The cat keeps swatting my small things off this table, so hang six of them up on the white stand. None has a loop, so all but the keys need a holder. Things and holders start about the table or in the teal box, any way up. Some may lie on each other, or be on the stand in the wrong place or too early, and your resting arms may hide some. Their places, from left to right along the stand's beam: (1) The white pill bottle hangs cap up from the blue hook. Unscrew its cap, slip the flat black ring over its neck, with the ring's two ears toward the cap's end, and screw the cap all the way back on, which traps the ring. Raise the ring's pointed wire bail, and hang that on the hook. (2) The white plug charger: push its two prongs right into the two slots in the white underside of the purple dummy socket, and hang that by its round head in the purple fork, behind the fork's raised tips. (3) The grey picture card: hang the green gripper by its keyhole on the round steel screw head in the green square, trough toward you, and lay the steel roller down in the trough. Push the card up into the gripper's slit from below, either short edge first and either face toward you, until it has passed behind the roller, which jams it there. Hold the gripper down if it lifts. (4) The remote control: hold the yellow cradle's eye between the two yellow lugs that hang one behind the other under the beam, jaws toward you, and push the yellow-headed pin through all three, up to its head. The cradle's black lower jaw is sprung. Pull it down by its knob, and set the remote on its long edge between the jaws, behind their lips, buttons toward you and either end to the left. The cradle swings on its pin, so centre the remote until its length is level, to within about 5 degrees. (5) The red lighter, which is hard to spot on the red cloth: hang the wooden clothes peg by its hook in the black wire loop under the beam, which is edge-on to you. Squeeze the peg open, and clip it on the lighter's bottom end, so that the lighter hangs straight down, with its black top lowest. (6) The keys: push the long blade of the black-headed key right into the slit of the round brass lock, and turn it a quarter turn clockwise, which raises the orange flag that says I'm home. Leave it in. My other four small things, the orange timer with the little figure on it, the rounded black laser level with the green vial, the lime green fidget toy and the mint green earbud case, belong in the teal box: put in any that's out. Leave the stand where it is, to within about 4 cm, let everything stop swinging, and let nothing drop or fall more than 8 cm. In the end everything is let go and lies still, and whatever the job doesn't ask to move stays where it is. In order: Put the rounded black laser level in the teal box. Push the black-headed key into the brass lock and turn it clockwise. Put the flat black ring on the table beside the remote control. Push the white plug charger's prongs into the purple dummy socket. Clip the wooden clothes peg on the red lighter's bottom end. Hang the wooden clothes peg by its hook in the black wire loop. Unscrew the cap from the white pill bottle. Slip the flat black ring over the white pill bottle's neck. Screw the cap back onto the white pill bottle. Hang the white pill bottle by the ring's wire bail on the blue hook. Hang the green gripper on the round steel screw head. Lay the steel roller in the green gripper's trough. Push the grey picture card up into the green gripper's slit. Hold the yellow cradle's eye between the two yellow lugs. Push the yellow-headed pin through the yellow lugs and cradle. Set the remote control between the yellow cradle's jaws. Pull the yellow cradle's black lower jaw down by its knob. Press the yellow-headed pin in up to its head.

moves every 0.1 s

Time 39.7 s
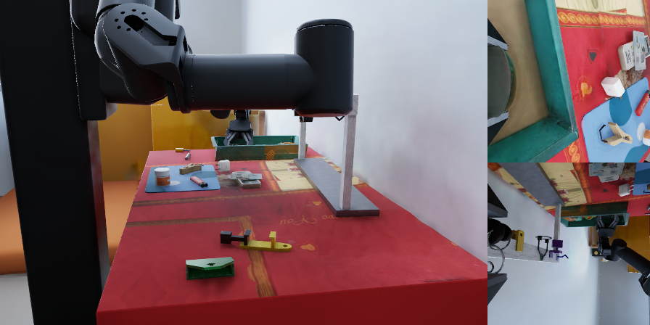C514 R532518469509513599499401513057e464500403 L494580608490569428401498512063e438501626

hold
hold
hold
L500501500500500500514
L500501500500500500513
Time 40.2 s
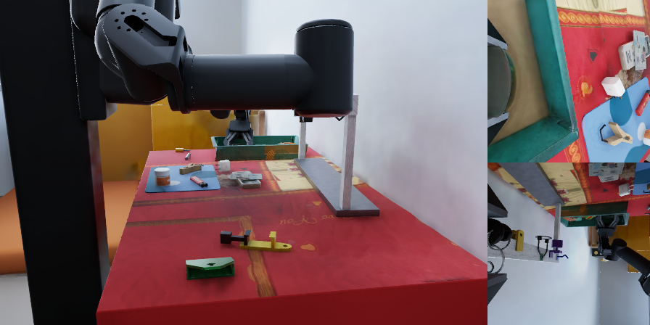C514 R532518469509513599499401513057e464500403 L493580608490569428401498512068e438501626

L500500499500500500511
L502498498
L502498499
L503498500
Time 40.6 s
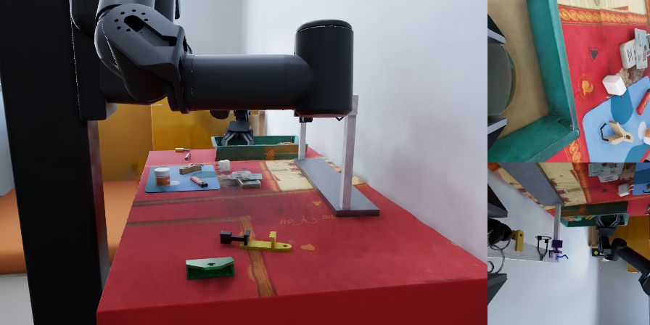C514 R532518469509513599499401513057e464500403 L493581608489569428401497512075e438501626

L503498500
R502500500 L503498499
R505500501 L502498499
R507500501 L502498499
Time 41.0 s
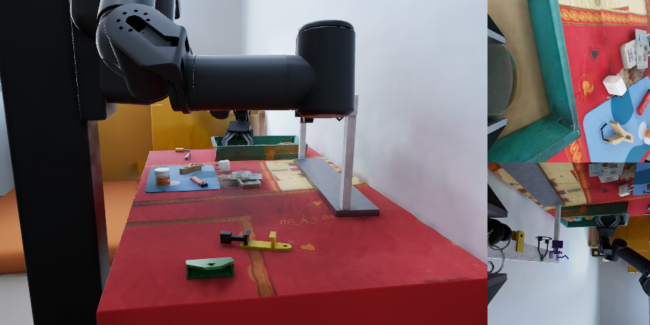C514 R533519469509513599499401513057e465500403 L493581608489569428401497512075e438501626

R505499501e503485488 L502498499
R505499501e502481485 L502498499
R503503500498500501490 L502498499
R505503501 L502498499
